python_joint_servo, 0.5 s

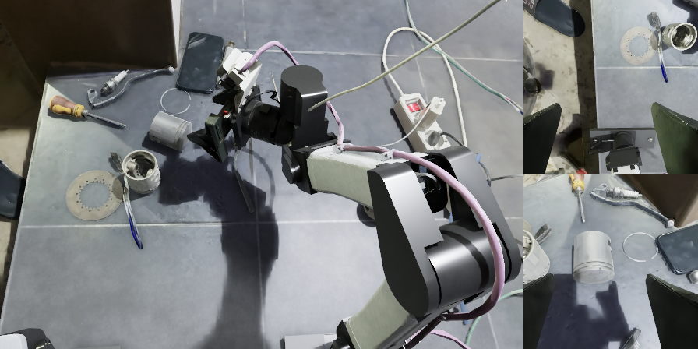R joints 16 101 45 37 -44 -12, 387 -3 108, 47 85 -24, 87 -48 -2, 87. L joints 12 85 109 -88 6 11, 272 275 303, 45 -2 -89, -1 -100 1, 87. Camera -3 -3 711, 42 -13 -90, -6 -99 12
right.servo_j([0.278, 1.764, 0.779, 0.642, -0.764, -0.217])
right.gripper.move(0.087)
left.servo_j([0.209, 1.491, 1.906, -1.528, 0.107, 0.185])
left.gripper.move(0.087)

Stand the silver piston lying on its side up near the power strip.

right.servo_j([0.335, 1.861, 0.835, 0.758, -0.763, -0.166])
